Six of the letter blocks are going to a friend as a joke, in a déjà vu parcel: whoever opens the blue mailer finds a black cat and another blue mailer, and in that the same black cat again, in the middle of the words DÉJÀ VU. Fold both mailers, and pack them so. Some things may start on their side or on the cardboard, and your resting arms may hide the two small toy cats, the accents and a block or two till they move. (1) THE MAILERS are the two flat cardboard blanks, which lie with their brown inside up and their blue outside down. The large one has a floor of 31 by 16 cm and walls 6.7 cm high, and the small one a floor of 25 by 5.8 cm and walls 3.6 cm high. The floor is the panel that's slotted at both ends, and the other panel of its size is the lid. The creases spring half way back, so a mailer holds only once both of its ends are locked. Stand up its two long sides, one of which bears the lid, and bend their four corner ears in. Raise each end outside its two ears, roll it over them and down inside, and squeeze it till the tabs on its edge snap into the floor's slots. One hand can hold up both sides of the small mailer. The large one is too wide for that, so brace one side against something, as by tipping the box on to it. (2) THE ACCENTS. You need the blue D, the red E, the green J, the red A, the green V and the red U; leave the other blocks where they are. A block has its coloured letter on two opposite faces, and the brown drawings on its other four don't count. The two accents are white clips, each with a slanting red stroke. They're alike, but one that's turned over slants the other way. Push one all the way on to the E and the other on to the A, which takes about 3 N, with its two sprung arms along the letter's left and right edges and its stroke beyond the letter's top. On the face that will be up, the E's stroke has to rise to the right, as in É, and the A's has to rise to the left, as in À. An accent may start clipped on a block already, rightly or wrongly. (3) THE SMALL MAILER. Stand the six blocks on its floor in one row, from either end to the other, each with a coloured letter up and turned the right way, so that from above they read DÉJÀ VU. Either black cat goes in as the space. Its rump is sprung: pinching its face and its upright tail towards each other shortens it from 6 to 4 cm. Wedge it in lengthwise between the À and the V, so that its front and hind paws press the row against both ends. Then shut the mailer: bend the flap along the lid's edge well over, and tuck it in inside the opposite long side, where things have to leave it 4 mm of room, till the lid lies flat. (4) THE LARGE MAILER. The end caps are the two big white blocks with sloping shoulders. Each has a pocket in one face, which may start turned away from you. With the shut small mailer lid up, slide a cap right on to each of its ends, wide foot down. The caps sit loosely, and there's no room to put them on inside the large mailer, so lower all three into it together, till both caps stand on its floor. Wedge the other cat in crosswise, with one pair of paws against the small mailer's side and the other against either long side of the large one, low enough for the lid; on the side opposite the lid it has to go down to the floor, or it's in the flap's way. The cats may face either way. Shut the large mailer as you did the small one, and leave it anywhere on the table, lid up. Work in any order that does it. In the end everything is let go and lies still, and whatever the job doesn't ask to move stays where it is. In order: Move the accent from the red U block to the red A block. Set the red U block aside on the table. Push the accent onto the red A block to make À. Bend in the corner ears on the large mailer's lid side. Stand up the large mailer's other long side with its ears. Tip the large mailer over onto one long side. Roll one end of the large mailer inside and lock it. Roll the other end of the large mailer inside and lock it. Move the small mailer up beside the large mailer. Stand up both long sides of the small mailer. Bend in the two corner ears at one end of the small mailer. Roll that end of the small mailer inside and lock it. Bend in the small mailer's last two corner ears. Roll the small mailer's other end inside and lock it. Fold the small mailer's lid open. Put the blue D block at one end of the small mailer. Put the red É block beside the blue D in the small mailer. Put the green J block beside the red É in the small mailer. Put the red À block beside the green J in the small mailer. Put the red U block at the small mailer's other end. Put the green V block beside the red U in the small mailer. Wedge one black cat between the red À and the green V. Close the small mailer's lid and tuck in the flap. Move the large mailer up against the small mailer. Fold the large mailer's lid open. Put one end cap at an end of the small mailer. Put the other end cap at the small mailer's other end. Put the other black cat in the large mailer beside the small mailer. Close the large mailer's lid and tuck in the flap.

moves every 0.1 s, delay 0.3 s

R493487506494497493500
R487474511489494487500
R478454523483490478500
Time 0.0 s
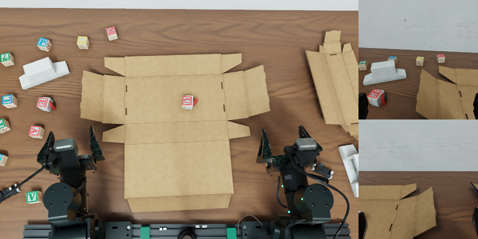C571 R567673303491505599600498509094 L439677303485507599599502515094

R473438533482487472500
R466447545479483468472
R462460553478481467472
R456482557477479467486
R452494559478476468500
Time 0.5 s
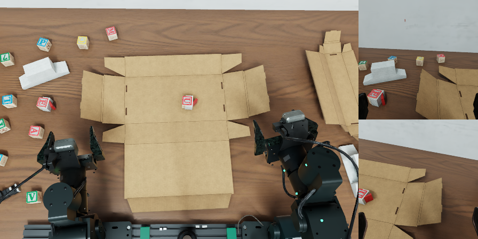C571 R557662312481542589594481529080 L439677303485507599599502515094

R448512556479474468500
R444519554481472470500
R444534545482471472500
R445546538482471474500
R449555526482471475500
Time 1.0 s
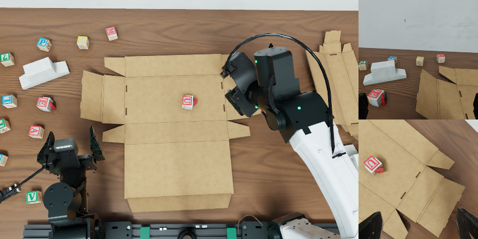C571 R539667331482582555569471566066 L439677303485507599599502515094

R449560520483470476500
R455562510484471478500
R459563505485472480500
R472549501488478485500
R481536500491484489500
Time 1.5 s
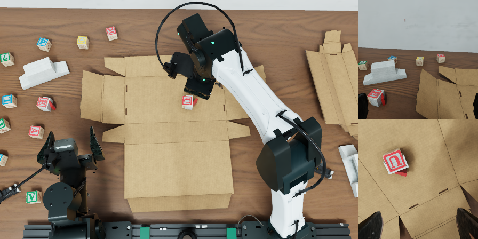C571 R517691341499599517529484594066 L439677303485507599599502515094

R492520499495491493500
R497512500499496496500
R500507501
R500505501
R500505500
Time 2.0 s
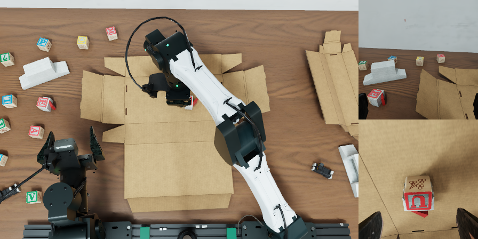C571 R508709339515599499505500600066 L439677303485507599599502515094

R499505500
R499505501
R499505501
R499505500
R498504500
R499502500
hold
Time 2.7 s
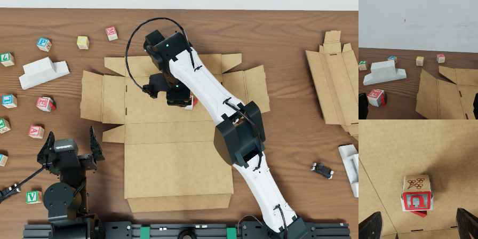C571 R508710339517599499504500600066 L439677303485507599599502515094

hold
R499499502
hold
hold
hold
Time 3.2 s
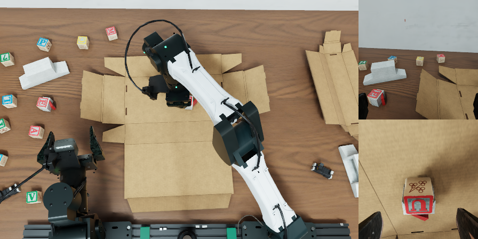C571 R508711339517598499503500600066 L439677303485507599599502515094

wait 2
R501503496499502500500
R502506493498504500500
R504513492497504500500
R504516494498503500500
R505518497499503500500
R506519499499503500500
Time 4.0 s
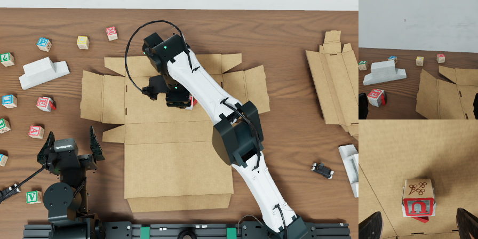C571 R508713338518598498504501600066 L439677303485507599599502515094

R503512500500503501500
R500506499500502502500
R500504499
R501504499
R501503498
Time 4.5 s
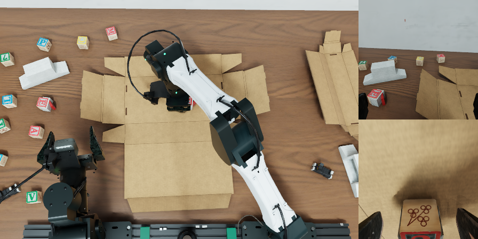C571 R508720339518598498504501600066 L439677303485507599599502515094

R501503498
R501503498
R502503498
R502503498
R502503498
R502501498
hold
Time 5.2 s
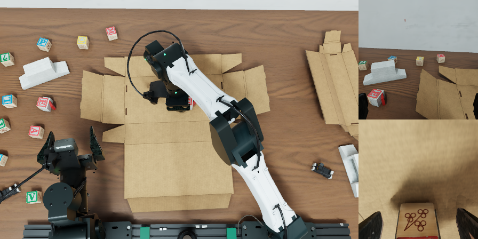C571 R508721339518598499504500600066 L439677303485507599599502515094

hold
R500498501
R500497502
R500498502
R500498501
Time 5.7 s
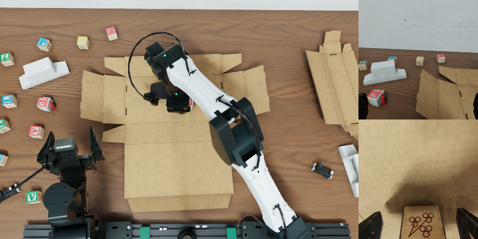C571 R508722338518598497505502600066 L439677303485507599599502515094

R499498501
R499498501
R494495502502500501474
R488492503504499502474
R491495501502499501465
R496498499501499500477
R497499499501499500484
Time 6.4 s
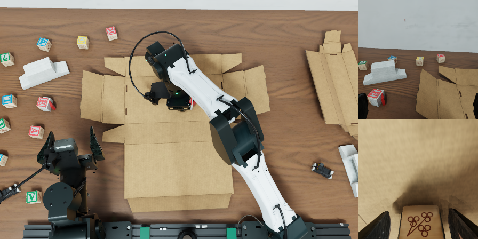C571 R508722338517598497506502600047 L439677303485507599599502515094

R497499498500499500484
R496490502502502501484
R495480505503505502490
R494480506504518502490
R496486506503529503490
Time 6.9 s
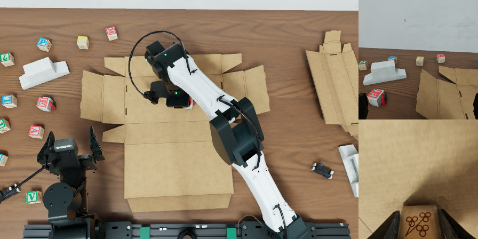C571 R508722339517599498507501600035 L439677303485507599599502515094

R497497504501540503490
R499506502498547502490
R499507500497551501490
R497504500498552501490
R497499499499552501490 L517500508494509502500
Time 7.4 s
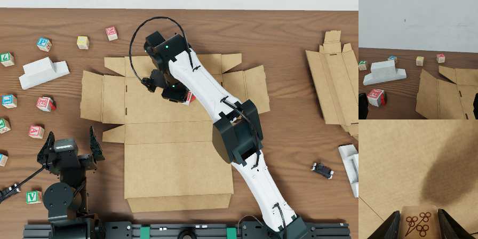C571 R507715341513599496540498592035 L439677303485507599599502515094

R498495498498553501490 L533500517489519504500
R498493498497553501490 L555499528484531507500
R498492498497553501490 L570491535485539508500
R500493493495553499490 L579497538485542508472
R502494488494553498490 L580504538487541507472
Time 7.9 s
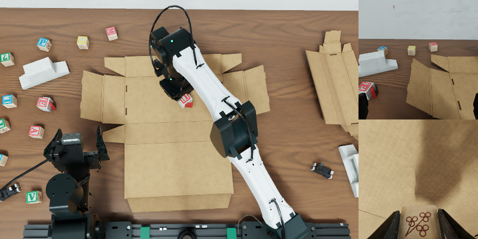C571 R507715341507599489583500555035 L444681306495520598600504504094

R504494486494553498490 L579513534490538506487
R502487490498553498490 L578517532491536504500
R500480494501553499490 L576523525493534503500
R499479497502553500490 L574524522494533502500
R497486496501551499490 L561521514496527501500
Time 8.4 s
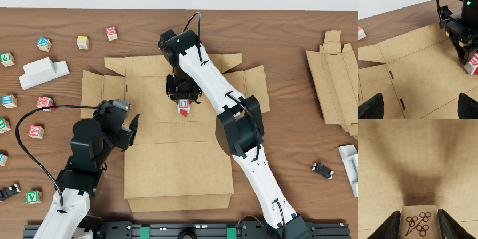C571 R509719337501598478600498493035 L473690320538548579589505454066

R498493495500549499490 L549515511498522500500
R497494498501536500490 L530506509502513499500
R497491501503524501490 L517502509504507498500
R497487503504513501490 L510497507504504498500
R498484503503506501490 L508495504503503499500
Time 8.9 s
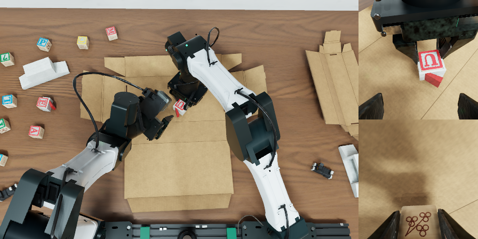C571 R509719335490598483574496433035 L496705326559560554568499427066

R499484502503503501490 L507494503503503499500
R499485502503501501490 L507493503503503499500
R499485502503501501490 L507493503503503499500
R499485502503500501490 L507493503503503499500
R499487502503500501490 L506494503502503499500
